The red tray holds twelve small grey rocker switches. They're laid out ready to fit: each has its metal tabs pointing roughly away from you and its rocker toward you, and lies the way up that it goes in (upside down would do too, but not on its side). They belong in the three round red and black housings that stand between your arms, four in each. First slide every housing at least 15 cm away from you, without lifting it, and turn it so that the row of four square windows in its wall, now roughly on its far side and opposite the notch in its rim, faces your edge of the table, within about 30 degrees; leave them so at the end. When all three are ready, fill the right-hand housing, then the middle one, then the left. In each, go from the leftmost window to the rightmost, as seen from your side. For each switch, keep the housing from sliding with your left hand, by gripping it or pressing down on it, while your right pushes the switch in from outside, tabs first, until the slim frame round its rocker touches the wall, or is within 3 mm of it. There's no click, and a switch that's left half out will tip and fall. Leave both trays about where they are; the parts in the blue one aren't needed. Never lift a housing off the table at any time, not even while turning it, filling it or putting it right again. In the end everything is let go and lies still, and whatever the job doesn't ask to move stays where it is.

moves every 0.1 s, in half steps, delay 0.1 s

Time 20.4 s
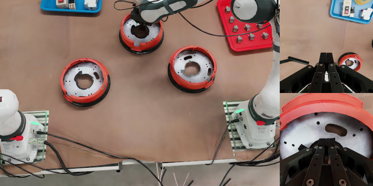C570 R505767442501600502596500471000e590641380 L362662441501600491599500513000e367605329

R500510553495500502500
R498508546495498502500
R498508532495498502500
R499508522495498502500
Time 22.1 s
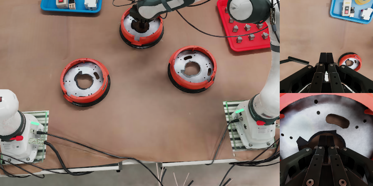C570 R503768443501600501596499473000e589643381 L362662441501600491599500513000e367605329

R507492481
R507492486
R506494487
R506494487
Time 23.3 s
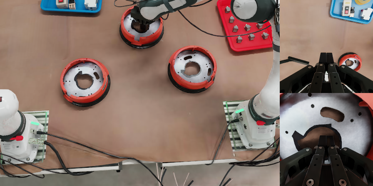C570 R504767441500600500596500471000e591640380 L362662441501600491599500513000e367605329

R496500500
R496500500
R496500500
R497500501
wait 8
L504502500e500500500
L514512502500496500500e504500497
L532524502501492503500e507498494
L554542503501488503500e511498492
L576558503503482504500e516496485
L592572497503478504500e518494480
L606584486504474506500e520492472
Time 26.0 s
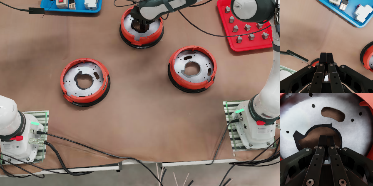C570 R504767441500600500596500471000e591640380 L413706427497600494586506551000e375603323

L591614353509458500500e490486431
L578610344509458500500e485488433
L561604341510458498500e480488435
L547596339508460497500e474490437
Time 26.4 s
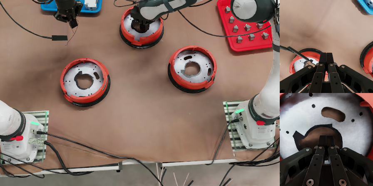C570 R504767441500600500596500471000e591641380 L429726406496600496574505568000e377602317

L533586341508460497500e470490442
L519576346506462496500e466492444
L510566357507466494500e465492448
L500556368507468494500e462494454
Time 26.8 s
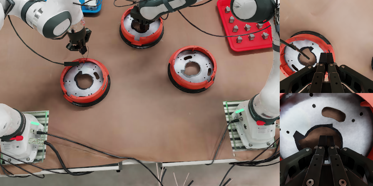C570 R504767441500600500596500471000e591641381 L436741383497600497560504580000e376602313

L492546381505472494500e460494457
L488536395505474494500e461496462
L485524414505478494500e462496464
L485514433504482495500e463496467
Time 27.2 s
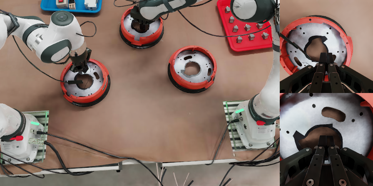C570 R504767441500600500596500471000e591641381 L436751367498600498550502587000e375601310

L488502455504488495500e464496472
L491492476503492495500e467498476
L494486489503494495500
L494484495503496495500
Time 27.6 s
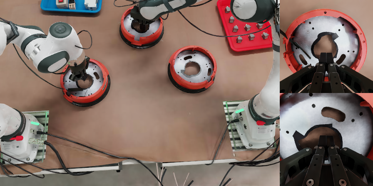C570 R504767441500600500596500471000e591641381 L435753362498600499546502589000e374601309

L496484494503496495500
L496484494503496495500
L497486492503496495500
L497486492
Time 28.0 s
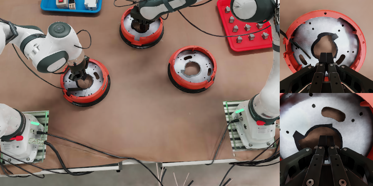C570 R504767441500600500596500471000e591641381 L435752362499600499546501589000e372601308

L497490492
L500494496
hold
hold
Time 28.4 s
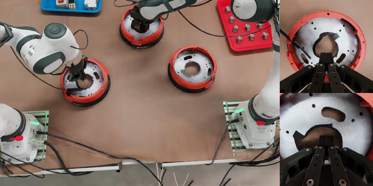C570 R504767441500600500596500471000e591641381 L434750361501600500545500590000e370601306

L502504501
L501504503
L501504503
L501504503
L501504503
L501504503
L501504503
L501504503
L501504503
L501504503
L501504503
L503504504
L503502504
L503502504
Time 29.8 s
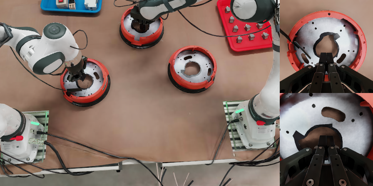C570 R504767441500600500596500471000e591641381 L434751361501600500544500590000e370601306

L503500504
hold
hold
hold
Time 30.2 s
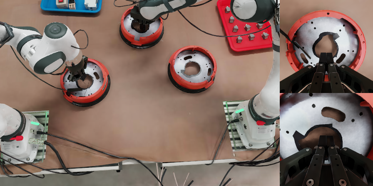C570 R504767441500600500596500471000e591641381 L434751362500600500544500590000e370601307

hold
hold
R500504500500500500540 L498518499
R500508500500500500540 L498536499
R500508500500500500540 L498548499
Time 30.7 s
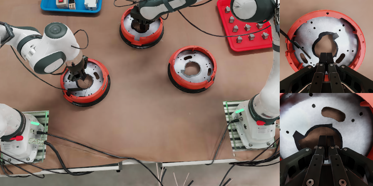C570 R504767441500600500596500471019e591641381 L435753362501600500544499590000e373601309

R500508500500500500540 L495556496
R499508502500500500540 L494550493
R499506502500500500533 L496542494
R499506502500500500521 L498532495
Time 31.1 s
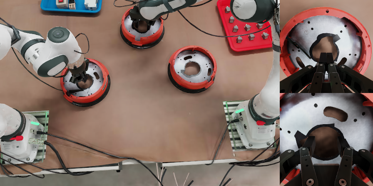C570 R504767441500600500596500471056e590641381 L434759362500600500543500590000e378602313

R499504502500500500514 L500526496
R499504502500500500514 L500524496
R499504502500500500514 L502524496
R499504502500500500514 L503518495
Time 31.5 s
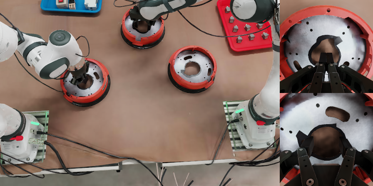C570 R504767441500600500596500471056e590641381 L434763362500600500543500590000e382603316

R499504502500500500514 L503518495
R499504502500500500514 L503516495
R499504502500500500514 L504514497
R499504502500500500514 L504516497
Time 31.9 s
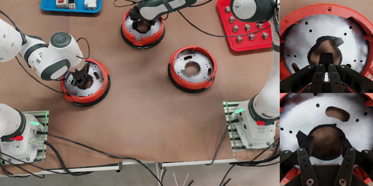C570 R504767441500600500596500471056e590641381 L434765362500600500543500590000e384603318

R499504502500500500514 L504518497
R499504502500500500514 L504518497
R499504502500500500514 L504512495
R499504502500500500514 L504508495
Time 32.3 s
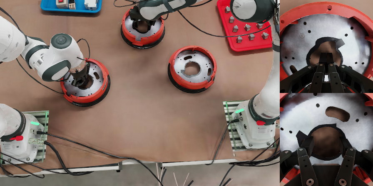C570 R504767441500600500596500471056e590641381 L434768362500600500543500590000e386604319

R499504502500500500514 L504502495
R499504502500500500514 L504500495
R499504502500500500514 L503500495
R499504502500500500514 L503500495
R499504502500500500514 L503500495
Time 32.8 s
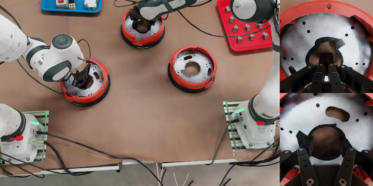C570 R504767441500600500596500471056e590641381 L434768362500600500544500590000e387604320

R499504502500500500514
R499504502500500500514
R499504502500500500514
R499504502500498500514e499504502
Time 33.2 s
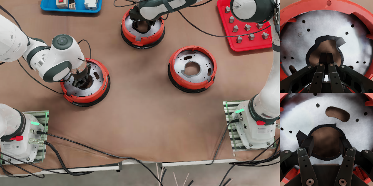C570 R504767441500600500596500472056e590641381 L435768362500600500545500590000e387604320

R499504502500496500514e499504502
R499504502500492500514e499504502
R499504502500486500514e499504502
R500504500500482500514e499502502
R500504500500476500514e500502500
R501504498500472500514e500500500
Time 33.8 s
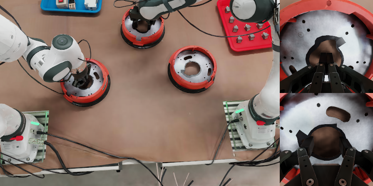C570 R504767441500600500598500478056e590641381 L434768362500600500545500590000e387604320

R501504498500468500514e500500500
R501504498500464500514e500500500
R501504498502460501514e500498500
R502504496502456501514e501498498
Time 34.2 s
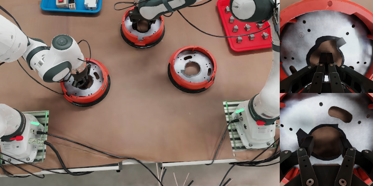C570 R504768441500600499600500495056e590642381 L434768361500600500545500590000e387604320

R502504496502452501514e501498498
R502504496502448501514e499498497
R502504496502446501514e499498497
R501504498502444501514e499498497
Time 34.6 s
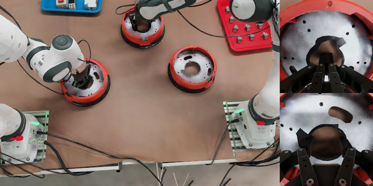C570 R504768441499600499598501520056e590642381 L434768361500600500545500590000e387604320

R501504498502440501514e499498497
R499504497502438501514e499498497
R499504497502436501514e499498497
R499504497502434501514e499498497
